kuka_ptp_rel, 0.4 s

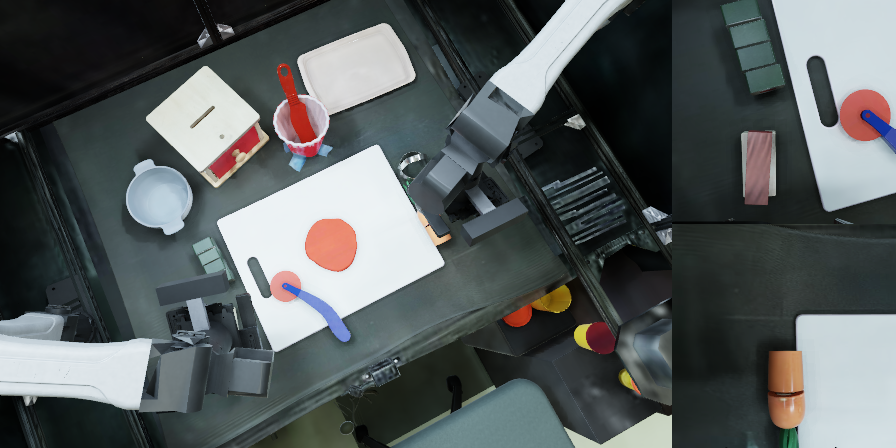R joints 14 80 59 -59 -17 -66, -100 -229 100, -33 4 -94, 3 100 3, 74. L joints -29 98 76 -73 -19 -109, -157 197 101, 31 -13 -94, -28 -96 4, 72. Camera -194 26 852, 18 -10 -98, -47 -88 0

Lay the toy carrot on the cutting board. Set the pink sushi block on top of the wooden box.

R: PTP_REL {A1 0.07, A2 -0.14, A3 0.02, A4 -0.02, A5 0.08, A6 0.22}
L: PTP_REL {A1 -0.14, A2 -0.13, A3 0.00, A4 0.23, A5 -0.18, A6 0.01}
